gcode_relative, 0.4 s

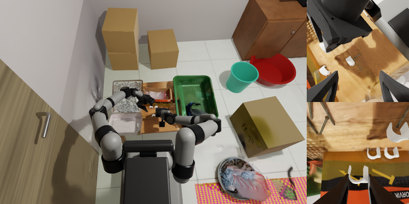R 458 -91 76, 66 4 -75, 1 100 6, 26. L 439 4 147, -34 -47 -82, -81 59 0, 58. Camera -177 -12 1292, 50 -1 -86, -2 -100 0

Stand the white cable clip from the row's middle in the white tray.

T1 G91 G1 X-31.1 Y31.4 Z20.2 A0.5 B-9.0 C24.9 S24.8
T2 G91 G1 X-1.2 Y-2.0 Z-4.5 A0.0 B0.0 C0.0 S58.3
